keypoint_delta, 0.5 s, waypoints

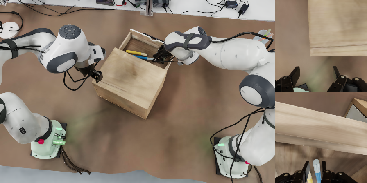R 113 1011 646, -56 82 11, -20 -1 -98, 31. L -223 871 440, 0 100 1, 90 0 -45, 70. Camera 1164, 1 92 39, 100 -1 0

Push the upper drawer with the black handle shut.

R504427536502506492519511481 L500500500504500498496500502
